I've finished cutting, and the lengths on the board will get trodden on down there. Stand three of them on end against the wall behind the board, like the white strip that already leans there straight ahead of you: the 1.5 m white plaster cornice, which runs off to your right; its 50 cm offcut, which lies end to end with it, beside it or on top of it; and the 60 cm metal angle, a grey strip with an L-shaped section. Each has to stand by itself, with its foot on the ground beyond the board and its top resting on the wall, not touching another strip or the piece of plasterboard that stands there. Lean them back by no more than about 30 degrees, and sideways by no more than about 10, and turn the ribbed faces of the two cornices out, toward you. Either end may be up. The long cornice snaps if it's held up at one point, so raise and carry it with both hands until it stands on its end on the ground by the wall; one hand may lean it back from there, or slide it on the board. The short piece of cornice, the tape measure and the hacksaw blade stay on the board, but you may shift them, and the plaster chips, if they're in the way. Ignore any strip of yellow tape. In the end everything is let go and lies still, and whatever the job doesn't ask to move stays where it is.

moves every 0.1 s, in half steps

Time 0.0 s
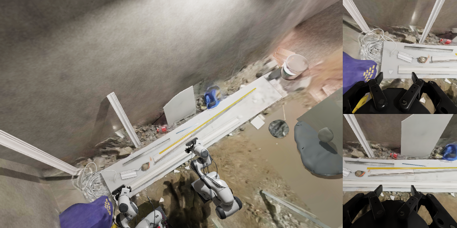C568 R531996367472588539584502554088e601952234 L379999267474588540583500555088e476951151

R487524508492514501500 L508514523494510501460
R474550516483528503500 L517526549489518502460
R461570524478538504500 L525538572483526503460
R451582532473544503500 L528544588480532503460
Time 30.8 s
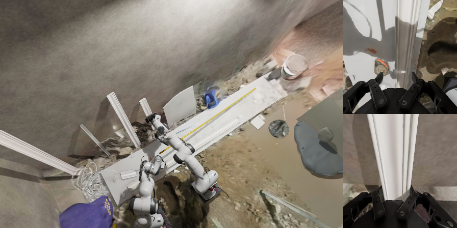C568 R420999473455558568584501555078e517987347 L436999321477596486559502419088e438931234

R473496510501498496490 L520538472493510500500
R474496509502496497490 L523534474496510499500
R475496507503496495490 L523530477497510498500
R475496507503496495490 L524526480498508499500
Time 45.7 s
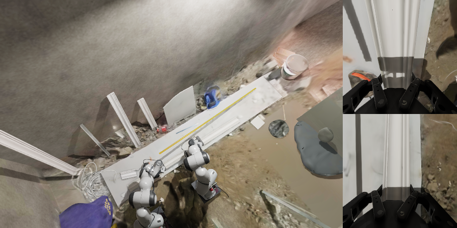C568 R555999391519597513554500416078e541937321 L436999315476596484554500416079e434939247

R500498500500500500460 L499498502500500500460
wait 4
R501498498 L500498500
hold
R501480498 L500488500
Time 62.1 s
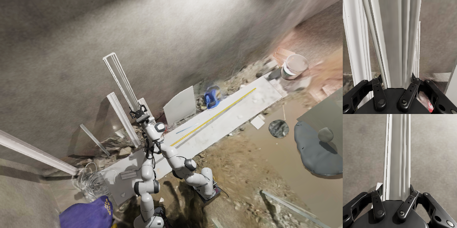C568 R411890431447478582584497554078e516947307 L416999427452534581586499551079e438964270

R503524517499504504490 L486528517506498509490
R503524517499504504490 L486528517506498509490
R501524516 L486528517505496506490
R499524516 L484528516505496506490
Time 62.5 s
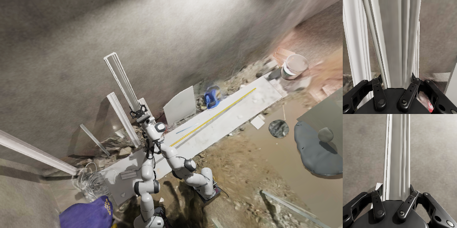C568 R412890431447477582584498554078e515947307 L417999427452533581586499551079e438964270

R497524515 L484528516505496506490
R497524515 L484528516505496506490
R497524515 L484528516505496506490
R499524516 L484528516505496506490
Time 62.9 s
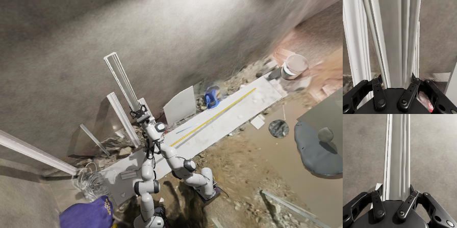C568 R412890431447477582584498554078e515947307 L417999427452533581586499551079e438964270

R497524515496504502490 L484528516505496506490
R496524512494502501490 L484528516504496505490
R495524511493502500490 L482528515504496505490
R494524508493502500490 L484528513504496505490
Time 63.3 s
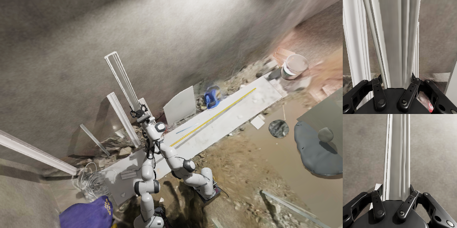C568 R412890432448475582585498553078e514948307 L417999427452532582586500551079e438964270

R494524508493502500490 L484528513504496505490
R494524508493502500490 L484528513504496505490
R494524508493502500490 L484528513504496505490
R494524508493502500490 L484528513504496505490
R494524508493502500490 L484528513504496505490
R494524508493502500490 L484528513504496505490
R494524508493502500490 L484528513504496505490
R495512507496502499490 L489518509502496504490
R498502503497500500490 L494508505502498501490
R498502503497500500514 L494508505
R498502503497500500510 L494508505
R498502503497500500510 L494508505
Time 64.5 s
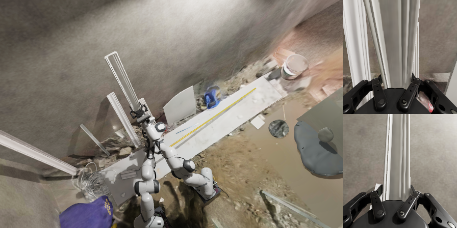C568 R412890432448476582585498553085e514948307 L417999427452532582586500551079e438964270

R498502503497500500506 L494508505
R499500504 L494508505
R501500506 L495508504
R504498508 L497508500
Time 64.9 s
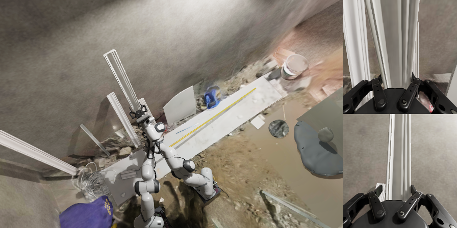C568 R411891432448476582584498554088e514948307 L416999428452531582586500551079e438965271

R505494506 L498508499
R507494505 L500508497
R506494502 L501508496
R503496500 L501508496
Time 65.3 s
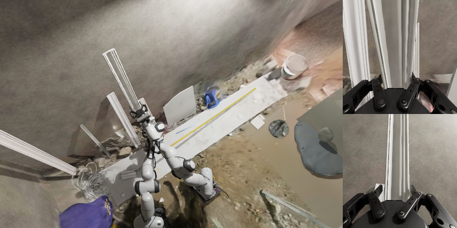C568 R412890433448476582585499553088e514948307 L416999428451531582586500551079e439966271

R514500476 L500508497
R529502455 L498508499497500498490
R544506433 L496510502
R557514423497500498500 L495510504495500497490
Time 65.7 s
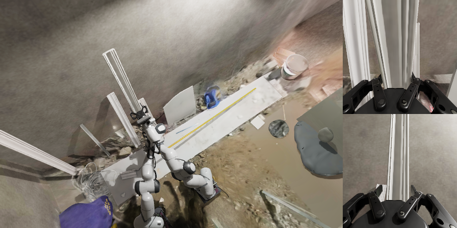C568 R414888427449475582585498552088e514946301 L416999428451531582586500551079e439966271

R570528425491500496500 L493510510493500495490
R582540433486498495500 L491512513491500496490
R588552444482498490500 L490512518489502495490
R593562455479496488500 L491514520489504495490
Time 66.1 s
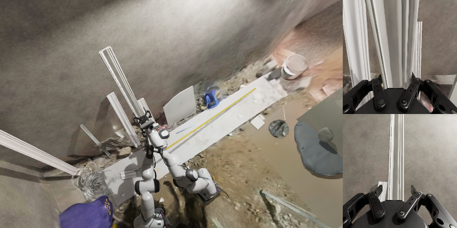C568 R423890418450480584586498551088e519940286 L414999429449533580584499554079e438967272

R594570463478496487500 L491514523487506494490
R593578468474496484500 L491514523487506494490
R590582473473496483500 L491514523487508494490
R586584472471496482500 L493514524487508494490
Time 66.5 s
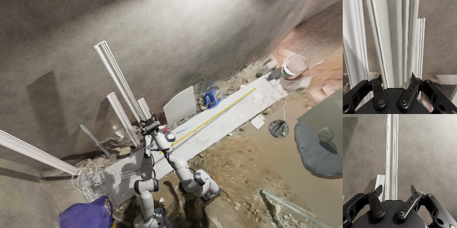C568 R435896413449491586586497551088e533933277 L412999432450537578584499554079e436971273

R582586474470494484500 L494514523489508495490
R579586478472494485500 L495514521489508495490
R555570487479494488500 L500512517491508496490
R550564488481494489500 L502510514491508496490
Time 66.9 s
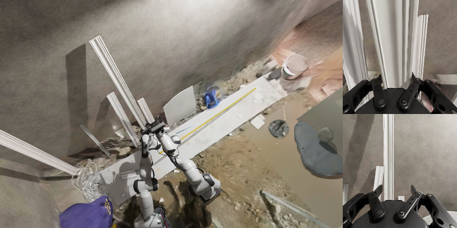C568 R445905409448505585585497552088e548927273 L410999434450540577584499555079e434974275

R549554490482496490500 L505510513492508497490
R552544488484498491500 L506510512492510497490
R543530491488498496500 L508508510492510497490
R540526492490498498500 L509508509494510498490
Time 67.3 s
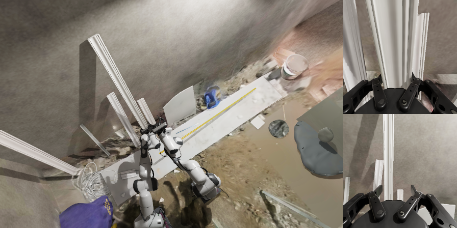C568 R449911408448514584585495553088e556926273 L410999435451541577584499555079e433975275

R539524493490500500500 L507508507494508498490
R541520494490500500500e523502477 L507508507494508498490
R542516495492502501500 L506508509494508498490
R543514494493502500500 L506508509494508498490
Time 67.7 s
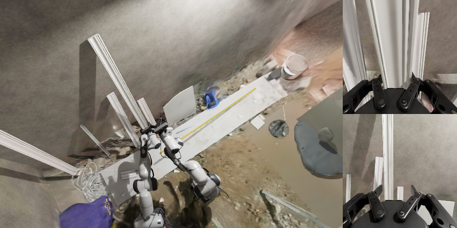C568 R451914407447518583584496554088e559925272 L410999435451542576584499555079e433975275

R543512491493502500500 L505508511494508498490
R544510489493502500500 L505508511494508498490
R545508492493502503500e515506469 L505508511496508499490
R539506496495502504500e508506471 L505508511496508499490
